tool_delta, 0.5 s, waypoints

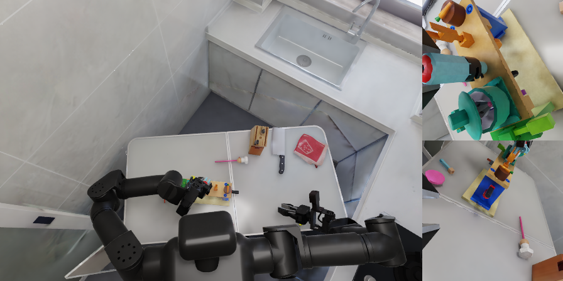R 341 1207 106, -76 56 33, 64 60 48, 31. L -31 1146 219, 27 87 40, -82 -2 58, 34. Camera 1373, 0 93 35, 100 0 0

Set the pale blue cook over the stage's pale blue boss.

R394598417459490551499 L500500500500500500488
